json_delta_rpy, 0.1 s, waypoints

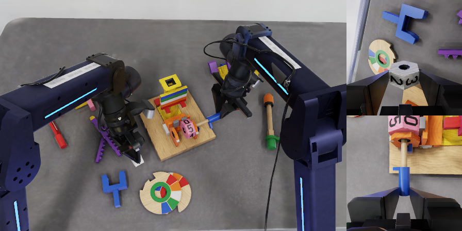R 392 -149 66, -23 17 -96, 89 43 -13, 18. L 262 87 72, -42 -26 -87, 74 46 -49, 46. Camera 8 -2 700, 51 -2 -86, 0 -100 2

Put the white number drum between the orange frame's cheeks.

{"right": {"position": {"x": 0.1, "y": -0.7, "z": 0.1}, "rotation": {"roll": 0.0, "pitch": 0.1, "yaw": -0.6}, "grip": 0.00}, "left": {"position": {"x": 2.7, "y": 1.1, "z": 9.5}, "rotation": {"roll": 0.4, "pitch": 0.2, "yaw": 0.2}, "grip": 0.00}}
